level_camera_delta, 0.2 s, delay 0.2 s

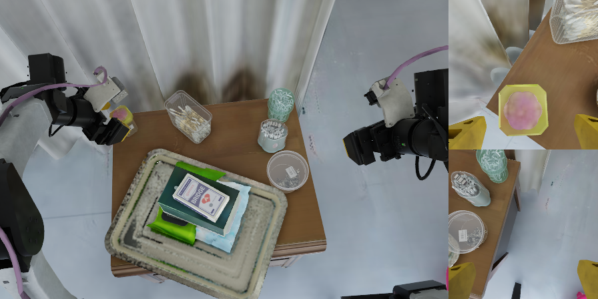R 269 636 315, -21 85 48, 92 0 40, 87. L -266 757 422, 44 82 36, 64 -2 -76, 76. Camera 847, -2 91 41, 100 2 0

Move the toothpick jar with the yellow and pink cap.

R500500500500500500499 L506523511501497501500
